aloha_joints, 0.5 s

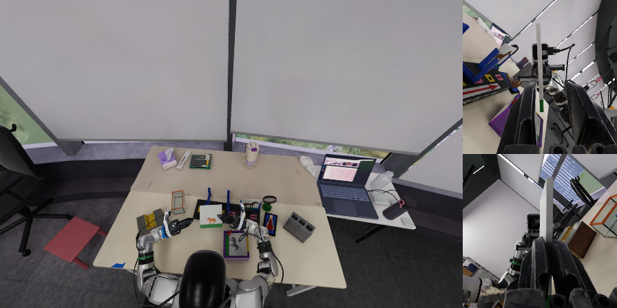R joints -40 -35 15 12 85 49 45, 305 -2 187, 15 96 25, 61 10 -79, 5. L joints -16 35 25 -5 -74 69 -52, 269 124 188, 41 -89 21, -63 -11 76, 25. Camera -56 -62 1019, 67 3 -74, 8 -100 3
[-0.277, 0.609, 0.437, -0.091, -1.294, 1.197, -0.904, 0.31, -0.701, -0.606, 0.256, 0.214, 1.489, 0.857, 0.782, 0.06]

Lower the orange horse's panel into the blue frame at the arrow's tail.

[-0.431, 0.797, 0.309, 0.022, -1.196, 1.250, -1.071, 0.38, -0.720, -0.674, 0.314, 0.168, 1.406, 0.897, 0.904, 0.00]
